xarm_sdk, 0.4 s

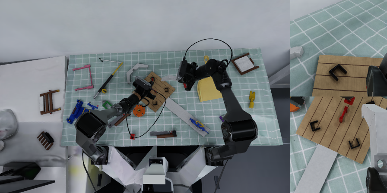R 358 -137 203, 13 49 -86, 96 -26 0, 16. L 375 18 107, 70 -53 -47, -61 -79 -1, 8. Camera 0 -11 1062, 30 6 -95, 1 -100 -6
right.set_servo_cartesian([358.1, -136.7, 203.2, 179.9, -30.2, 74.7])
right.set_gripper_position(136)
left.set_servo_cartesian([374.7, 18.3, 107.2, -178.5, -61.7, -38.9])
left.set_gripper_position(64)

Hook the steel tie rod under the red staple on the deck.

right.set_servo_cartesian([358.2, -136.8, 203.2, 179.9, -30.2, 74.8])
right.set_gripper_position(0)
left.set_servo_cartesian([383.6, -4.0, 90.0, -179.0, -66.9, -40.9])
left.set_gripper_position(0)
